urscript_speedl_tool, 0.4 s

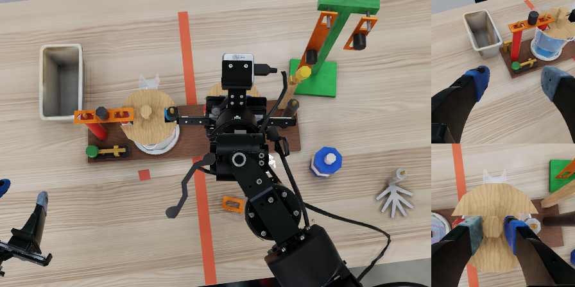R 29 667 237, 2 76 65, 100 -1 -2, 17. L -270 627 88, 29 40 87, 95 -1 -31, 50. Camera 817, 0 97 25, 100 0 0

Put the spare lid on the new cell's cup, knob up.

speedl(in_tool([-0.021, -0.001, 0.028, 0.00, 0.00, 0.00]), a=5) # right
rq_move(255) # right
speedl(in_tool([0.000, 0.000, 0.000, 0.00, 0.00, 0.00]), a=5) # left
rq_move(118) # left
